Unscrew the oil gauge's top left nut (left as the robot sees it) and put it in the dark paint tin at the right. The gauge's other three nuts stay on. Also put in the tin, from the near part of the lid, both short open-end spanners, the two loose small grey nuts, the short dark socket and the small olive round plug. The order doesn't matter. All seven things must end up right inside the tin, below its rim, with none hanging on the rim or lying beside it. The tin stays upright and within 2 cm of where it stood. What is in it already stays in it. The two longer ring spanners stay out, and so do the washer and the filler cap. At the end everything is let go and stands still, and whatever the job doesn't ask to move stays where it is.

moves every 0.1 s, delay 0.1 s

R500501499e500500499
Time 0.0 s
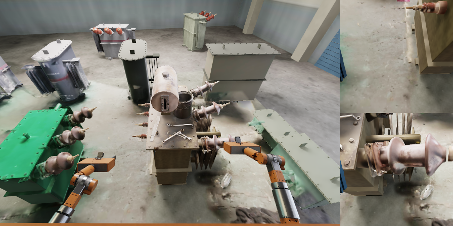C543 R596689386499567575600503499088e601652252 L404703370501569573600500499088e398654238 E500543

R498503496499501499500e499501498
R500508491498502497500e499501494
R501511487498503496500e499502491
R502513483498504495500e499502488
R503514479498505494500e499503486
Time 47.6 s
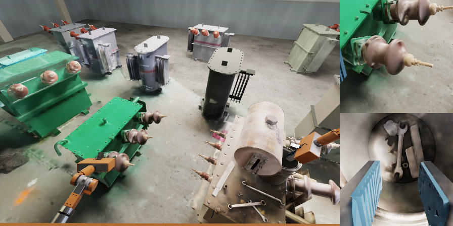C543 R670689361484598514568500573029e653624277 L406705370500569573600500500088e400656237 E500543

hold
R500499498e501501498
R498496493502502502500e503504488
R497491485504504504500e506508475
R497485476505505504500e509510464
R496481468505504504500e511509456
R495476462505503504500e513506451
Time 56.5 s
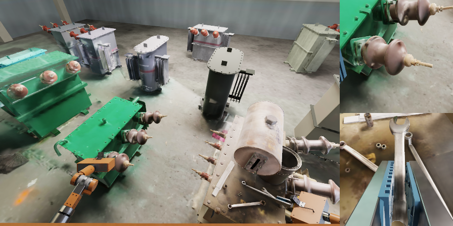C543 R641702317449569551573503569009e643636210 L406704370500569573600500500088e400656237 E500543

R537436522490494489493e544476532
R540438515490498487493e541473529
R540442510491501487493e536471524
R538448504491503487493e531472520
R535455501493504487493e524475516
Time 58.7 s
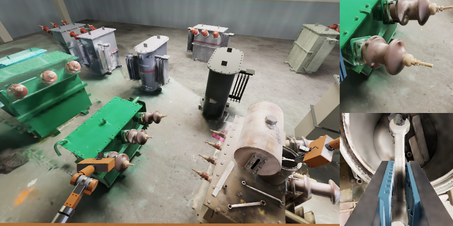C543 R673685356483597516571501571009e653626272 L405705370500569573600500500088e400656237 E500543

R495499509e495497512
R498500502
hold
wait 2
R500503500
R499507501
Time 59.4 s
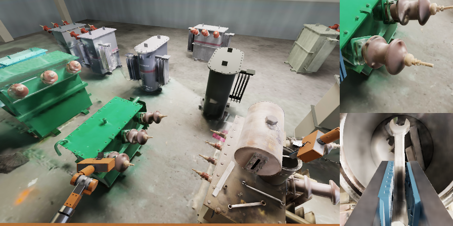C543 R671685361484598514569501573009e650624280 L406705370500569573600500500088e400656237 E500543

R498510501500499501493
R498512501
R498512502
R497512502
R497512502
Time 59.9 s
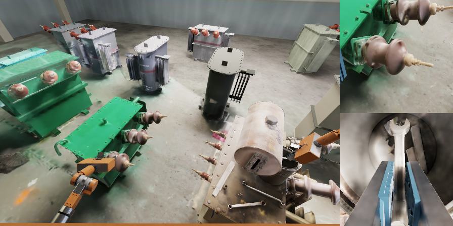C543 R670691362483598514568501573009e649625280 L406705370500569573600500500088e400656237 E500543

R496512502
R497512502
R497513502
R497513501
R498512501
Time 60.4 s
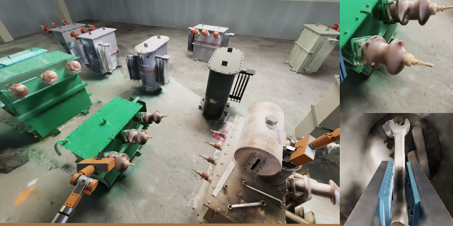C543 R669697363483598514568501573009e647626281 L406705370500569573600500500088e400656237 E500543

R499512501
R499513501
R499513500498500499493
R499513499497500498493
R500512500496500495493
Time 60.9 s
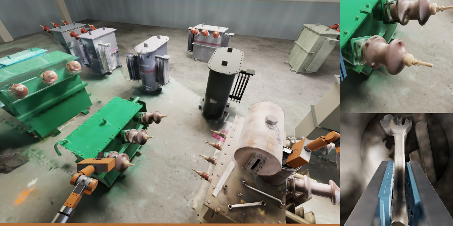C543 R669704363484598512568502573009e646626283 L406705370500569573600500500088e400656237 E500543

R501512499493500492493
R500510499493500493493
R499508500495500495493
R499504501497500497516
R499500501499500500516
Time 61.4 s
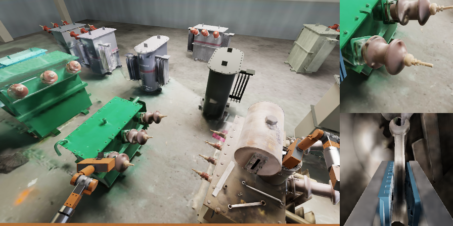C543 R669710362495600502568502573011e642625288 L406705370500569573600500500088e400656237 E500543

R500500501500500500510
hold
hold
hold
R501496499501500501500
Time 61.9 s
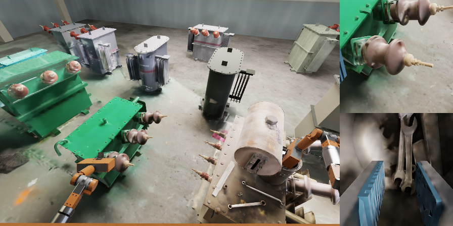C543 R669710362496600501568502573024e642624289 L406705370500569573600500500088e400656237 E500543

R501493499502500502500
R502490498502500502500
R503488497502500502500
R503488499504500503500
R501488500505500505500
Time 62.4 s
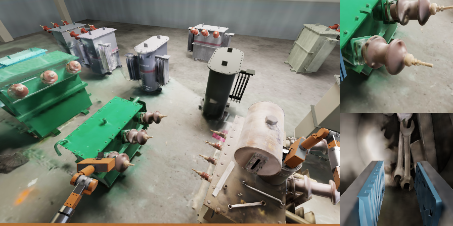C543 R670705362492600506568501573024e644625286 L406705370500569573600500500088e400656237 E500543

R500487500505500506500
R500487501505500506500
R501487500503500503509
R502487499501500501509
R501487499501500500511
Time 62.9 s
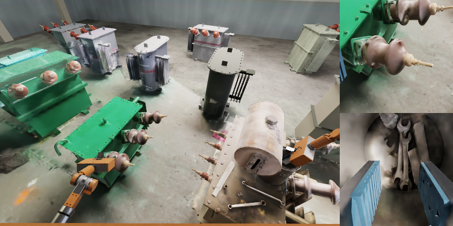C543 R670698362483598513568502574031e647625282 L406705370500569573600500500088e400656237 E500543

R501487499500500500508
R502488499
R502487500
R501488500
R501490500
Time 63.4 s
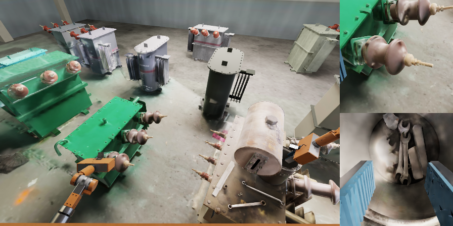C543 R670691361483598513568502574040e649625281 L406705370500569573600500500088e400656237 E500543

R501496500
hold
hold
hold
R503499500501501499500e501501496
R512496500502504496500e506501491
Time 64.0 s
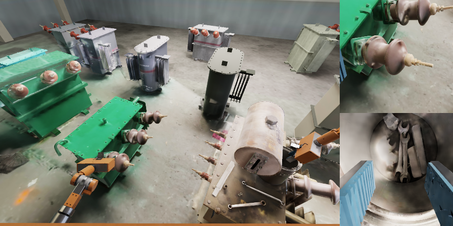C543 R670689361483598513568502574040e650624280 L406705370500569573600500500088e400656237 E500543

R522493498503506492500e512501483
R529489497505507489500e517500475
R530486496507508488500e521498469
R525483495508507488500e525495464
R515485491508506489500e527491460
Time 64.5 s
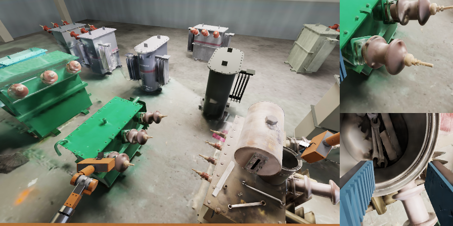C543 R683682361502597524576482563040e658623269 L406705370500569573600500500088e400656237 E500543

R501487488509504491500e528487456
R487495481507502494500e528482454
R471503472505500498500e527477455
R457511461503498502500e526473455
R449519448499498506500e524469458
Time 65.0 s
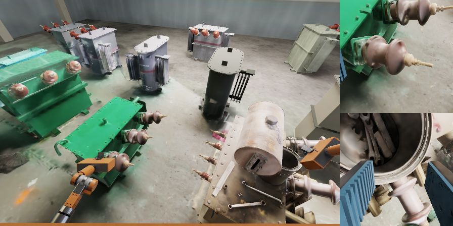C543 R675679352513592538577466555040e672614247 L406705370500569573600500500088e400656237 E500543

R445523437496499509500e521467463
R443523428493500511500e518466467
R447520425491501511500e515468473
R454516428491502511500e512470478
R463511436491503510500e509474483
